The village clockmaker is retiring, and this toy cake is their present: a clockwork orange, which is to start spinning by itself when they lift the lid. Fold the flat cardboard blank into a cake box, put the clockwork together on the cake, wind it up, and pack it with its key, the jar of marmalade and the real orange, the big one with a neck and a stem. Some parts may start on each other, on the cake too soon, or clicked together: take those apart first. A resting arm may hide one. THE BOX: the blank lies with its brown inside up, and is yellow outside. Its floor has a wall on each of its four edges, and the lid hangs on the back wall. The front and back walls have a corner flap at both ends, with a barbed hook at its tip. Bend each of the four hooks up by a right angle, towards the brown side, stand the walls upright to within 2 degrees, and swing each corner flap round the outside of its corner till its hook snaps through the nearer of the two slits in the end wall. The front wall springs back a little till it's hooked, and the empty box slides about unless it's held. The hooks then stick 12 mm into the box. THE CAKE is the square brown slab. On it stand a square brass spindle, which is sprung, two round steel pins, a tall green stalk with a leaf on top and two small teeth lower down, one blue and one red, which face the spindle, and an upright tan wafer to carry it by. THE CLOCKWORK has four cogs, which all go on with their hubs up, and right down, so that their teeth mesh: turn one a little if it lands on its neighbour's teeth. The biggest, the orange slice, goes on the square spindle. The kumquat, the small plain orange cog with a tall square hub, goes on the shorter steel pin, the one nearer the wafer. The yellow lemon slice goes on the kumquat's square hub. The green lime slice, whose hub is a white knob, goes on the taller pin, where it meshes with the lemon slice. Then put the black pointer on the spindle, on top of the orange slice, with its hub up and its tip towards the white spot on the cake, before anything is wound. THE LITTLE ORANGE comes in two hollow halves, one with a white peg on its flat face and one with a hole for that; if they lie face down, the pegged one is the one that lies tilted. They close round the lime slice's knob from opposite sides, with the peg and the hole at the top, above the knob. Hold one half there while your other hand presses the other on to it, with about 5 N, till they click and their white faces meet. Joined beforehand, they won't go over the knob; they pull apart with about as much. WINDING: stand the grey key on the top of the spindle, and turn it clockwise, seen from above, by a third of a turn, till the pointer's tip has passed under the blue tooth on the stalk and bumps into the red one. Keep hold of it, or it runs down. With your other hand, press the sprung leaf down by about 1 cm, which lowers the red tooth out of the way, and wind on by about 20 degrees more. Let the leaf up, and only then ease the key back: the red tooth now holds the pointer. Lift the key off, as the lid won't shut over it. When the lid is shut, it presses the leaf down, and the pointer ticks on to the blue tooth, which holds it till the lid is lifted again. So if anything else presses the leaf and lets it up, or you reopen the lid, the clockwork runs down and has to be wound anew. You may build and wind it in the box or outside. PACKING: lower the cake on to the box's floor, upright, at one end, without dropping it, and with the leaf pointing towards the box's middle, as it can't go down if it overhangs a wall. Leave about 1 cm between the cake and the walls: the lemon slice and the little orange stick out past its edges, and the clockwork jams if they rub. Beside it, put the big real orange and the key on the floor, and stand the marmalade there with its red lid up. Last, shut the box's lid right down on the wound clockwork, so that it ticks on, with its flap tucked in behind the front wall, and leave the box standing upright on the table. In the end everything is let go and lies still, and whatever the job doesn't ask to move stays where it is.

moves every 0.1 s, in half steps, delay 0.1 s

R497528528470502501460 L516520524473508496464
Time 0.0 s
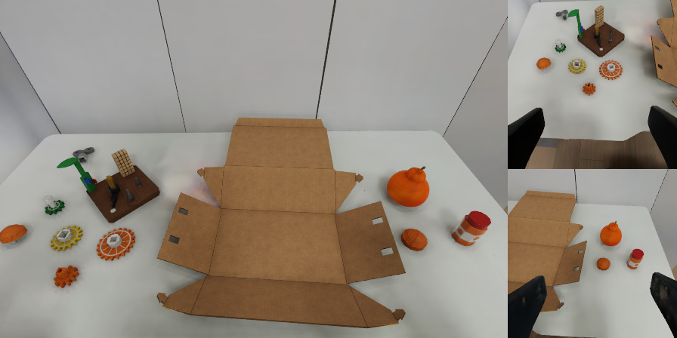C543 R571559279498548588600495506100 L417567275496562578600502504100

R493556555442506502460 L530540547445516490464
R490574578425504507460 L544552569429520486460
R489572588426500511460 L552552581431518482460
R486572593435496520460 L558554592436516479460
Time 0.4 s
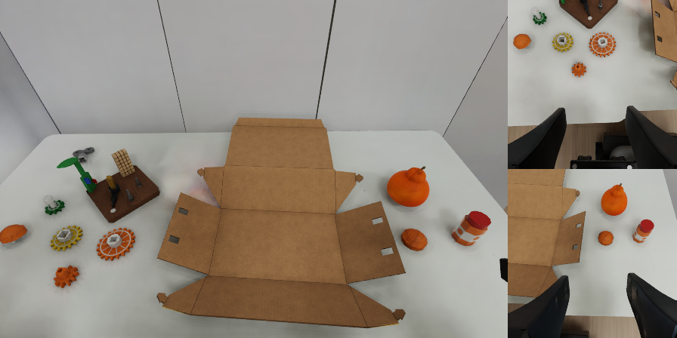C543 R570571288497578562600501504038 L422576282505587550600498494039

R489578596438496523462 L561560597441514477461
R489584596445496527478 L562562602452512477477
R489590596452496528495 L565566605460508477494
R489594593460498528500 L567566606470506476500
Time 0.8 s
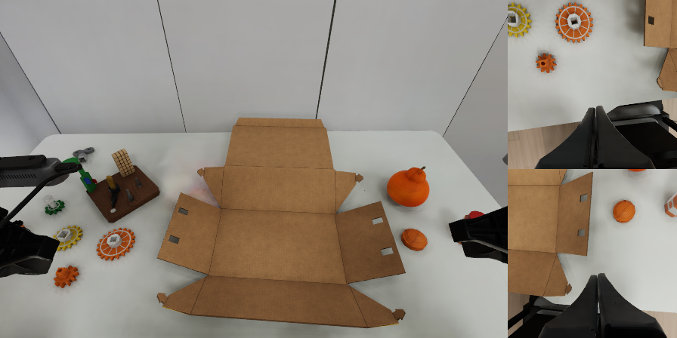C543 R567586302483594529599517502000 L431587297517597516598484491000

R489598591468500527500 L567566606477504477500
R490592586476500524500 L568566607484502479500
R492588582483500523500 L568566607489500480500
R496572569490500518500 L565564602494498480500
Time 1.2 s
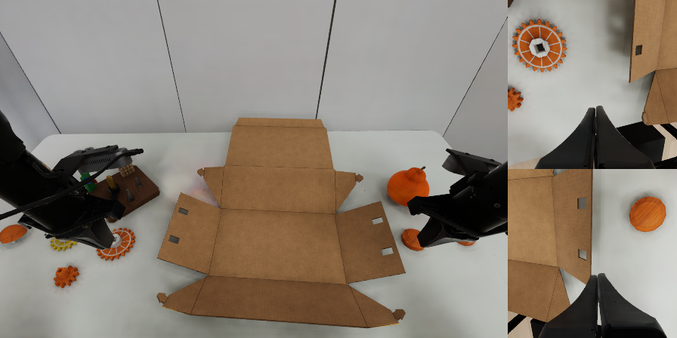C543 R565602314469595510595531497000 L441599313528596503596472492000

R496558558494502514500 L561560597499498482500
R500534537499500507500 L551548579501496484500
R501516521 L543538565503496489500
R503504511 L527520541501498493500
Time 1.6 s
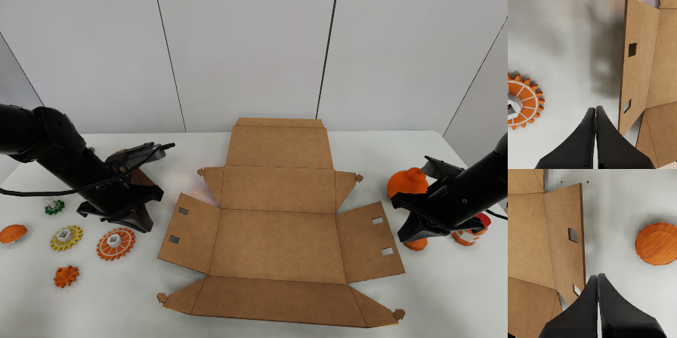C543 R564610320464593507593537495000 L449608326535593502593465494000

R503500508 L517508523
R504500510 L511500511
R504500510 L508500506
R504500507 L508500506
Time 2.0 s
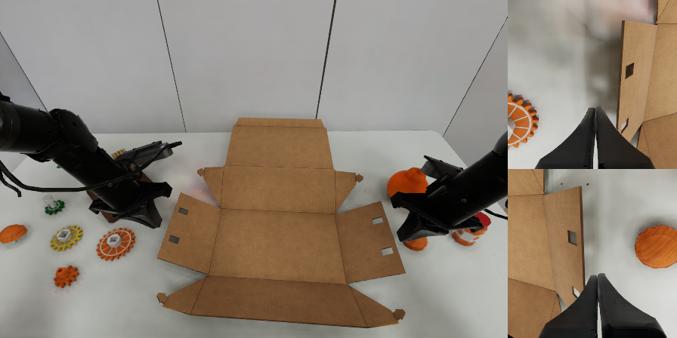C543 R565610321464593508593537496000 L450609328536593502593464494000

R501502504 L508500506
R501502504 L508498506
R501502504 L508498506
L507498504
R501500504 L507498504
R501500504 L507498504
L507498504
L507498504
L507498504
L506500503
